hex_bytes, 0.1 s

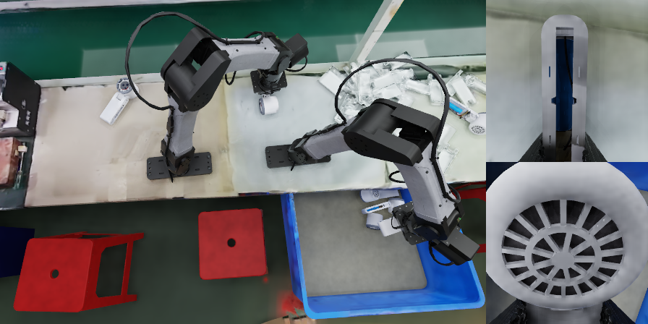R 470 822 61, 33 94 13, 33 1 -94, 41. L 73 820 485, -5 98 21, 98 0 20, 20. Camera 859, 0 96 28, 100 0 0

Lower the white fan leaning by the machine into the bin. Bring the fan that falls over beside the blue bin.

7EA87788D7E580E83CFFF7FD7FC800800800800FFF
